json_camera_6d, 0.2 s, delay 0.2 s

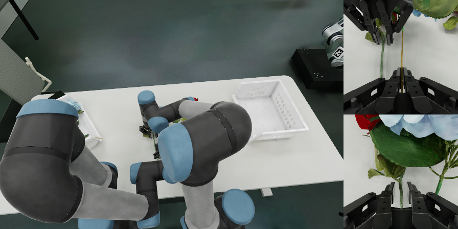R -101 113 1050, 4 65 75, 99 -12 6, 22. L -34 178 982, -14 -13 98, 97 -20 11, 4. Camera 976, -2 -57 -82
{"right": {"position": [-0.101, 0.113, 1.050], "rotation": [-0.133, -0.745, 0.653, 0.990, -0.125, 0.060], "gripper": 0.022}, "left": {"position": [-0.034, 0.178, 0.982], "rotation": [-0.178, -0.972, -0.151, 0.974, -0.195, 0.111], "gripper": 0.004}}

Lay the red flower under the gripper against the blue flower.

{"right": {"position": [-0.087, 0.079, 1.009], "rotation": [-0.094, -0.751, 0.654, 0.995, -0.093, 0.036], "gripper": 0.022}, "left": {"position": [-0.034, 0.178, 0.982], "rotation": [-0.179, -0.972, -0.152, 0.974, -0.197, 0.111], "gripper": 0.000}}
